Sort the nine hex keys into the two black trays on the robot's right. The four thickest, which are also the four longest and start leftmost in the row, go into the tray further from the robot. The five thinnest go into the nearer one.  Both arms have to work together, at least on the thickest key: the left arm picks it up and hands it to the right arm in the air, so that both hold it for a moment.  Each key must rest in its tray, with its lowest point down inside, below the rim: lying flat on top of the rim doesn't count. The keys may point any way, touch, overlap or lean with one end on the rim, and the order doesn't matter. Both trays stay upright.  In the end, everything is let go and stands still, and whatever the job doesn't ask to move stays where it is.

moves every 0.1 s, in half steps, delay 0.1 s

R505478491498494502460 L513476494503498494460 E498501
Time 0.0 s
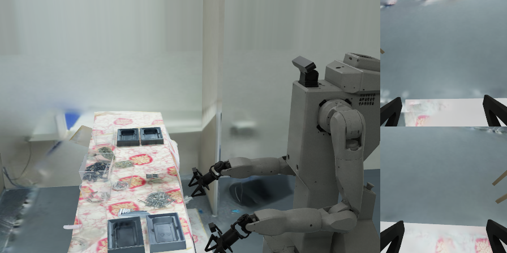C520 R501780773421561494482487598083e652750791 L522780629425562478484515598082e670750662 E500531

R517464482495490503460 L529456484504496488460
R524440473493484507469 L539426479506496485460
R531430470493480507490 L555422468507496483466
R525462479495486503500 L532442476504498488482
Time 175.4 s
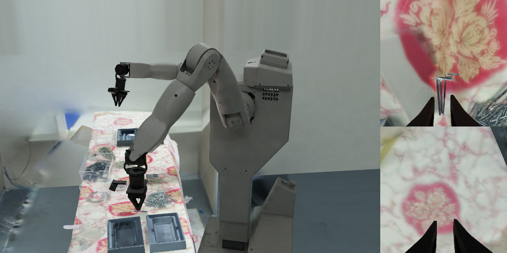C520 R392681853485598484407491534018e504642887 L454709605500600504505496600017e518571632 E522556

L502516500
L500514500
L500512500
L500510500
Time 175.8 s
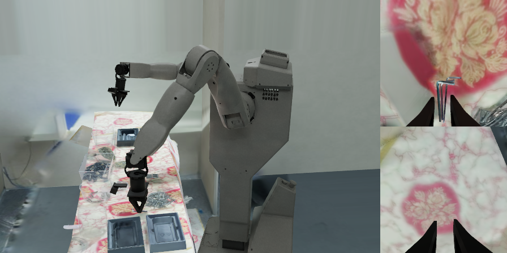C520 R392681853485598484407491534018e504642887 L455711605501600504505496600017e518572631 E522556

L500510500500498500495e506510491
L500510500500498500495e506510491
L500510502500500500493
L500508502
L498508502
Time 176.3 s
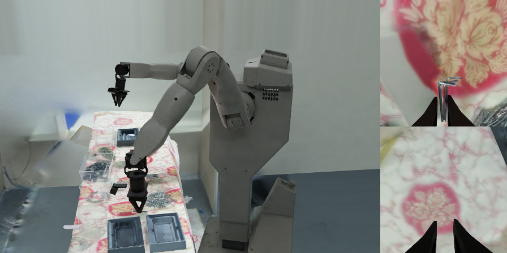C520 R392681853485598484407491534018e504642887 L455711604501600503504497600008e518573631 E522556

L497506504
L499506504
L499506504
L497506504502500500495
L497506504502500500495
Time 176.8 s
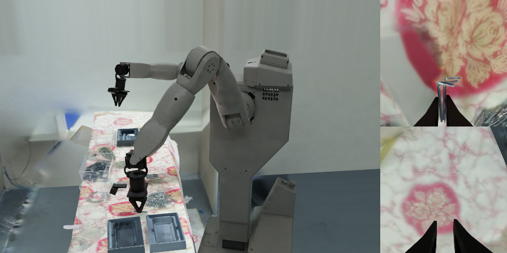C520 R392681853485598484407491534018e504642887 L454711603501600502504498600002e518573631 E522556

L499506506
L499506506
L499506506
L499506506
L499502506
L499498506
L499484506
L499472506
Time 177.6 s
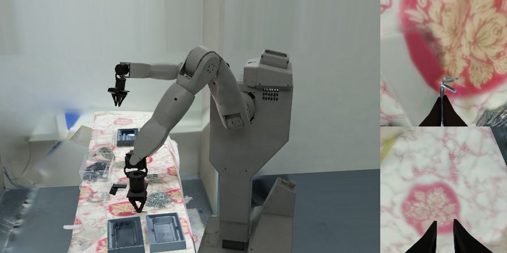C520 R392681853485598484407491534018e504642887 L454710605501600504504496600002e519572631 E522556

L502450502
L501430496
L497430493
L498442491
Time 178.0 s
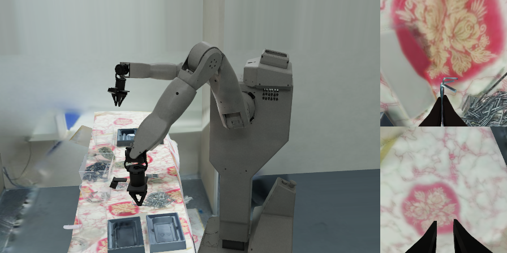C520 R392681853485598484407491534018e504642887 L454702606500600505505495600002e521569634 E522556

L501468496
L503484494
L505494495
L503496494
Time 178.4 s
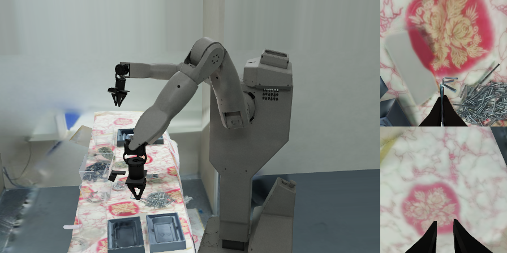C520 R392681853485598484407491534018e504642887 L454698606500600505505495600002e522566636 E522556

L503496496
L503496496
L502498498
hold
hold
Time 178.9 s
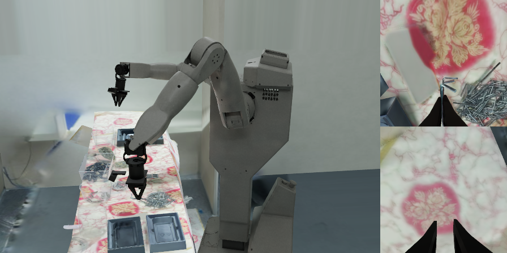C520 R392681853485598484407491534018e504642887 L454697606501600505505495600002e523565637 E522556

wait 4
L500488520500504502500
L501474541500510502500
L497464558499516504500
L494464566499516504500
L493472572501516504500e508470542
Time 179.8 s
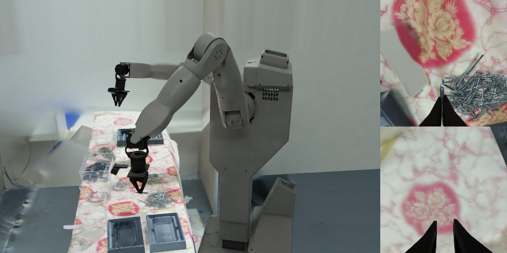C520 R392681853485598484407491534018e504642887 L454691616499600504514496599002e526560642 E522556

L495480570501516504500e507474540
L495488570499516504500
L494494574499516504500
L493498574502516502500
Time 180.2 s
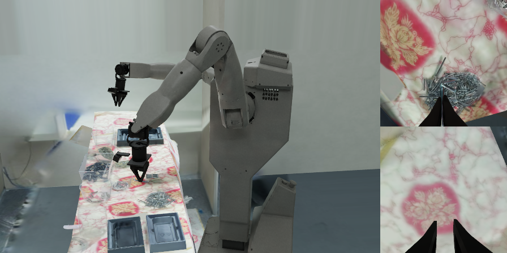C520 R392681853485598484407491534018e504642887 L454689629498600505523496597002e527556647 E522556

L493500574502516502500
L493500572499516504500
L495500572499516504500
L494500574502516502500
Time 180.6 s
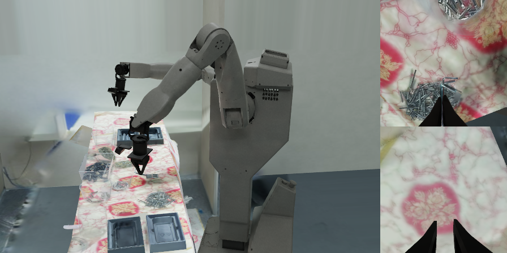C520 R392681853485598484407491534018e504642887 L452688643497600506534496594002e528554650 E522556

L493500574501514504500e502502502
L493502572499514504500e502504498
L494502574502516502500
L494504574502516502500
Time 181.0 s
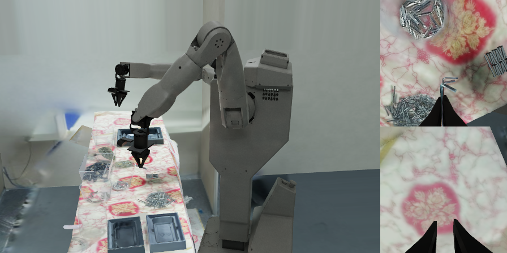C520 R392681853485598484407491534018e504642887 L450687660494600507546497589002e527553652 E522556

L495504570502514502500
L497504573502514502500
L495506572500514502500e487506502
L495506572500514502500e484508499
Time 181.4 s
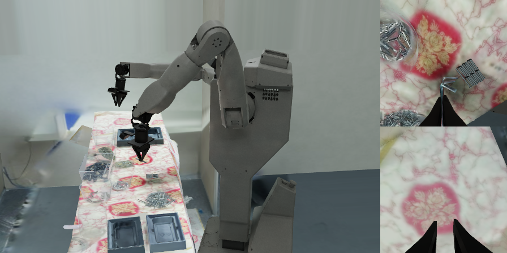C520 R392681853485598484407491534018e504642887 L448686674493599508555498584002e525553654 E522556

L497506573502514502500
L499508571502514502500
L499508571500514502500
L497508573500516502500
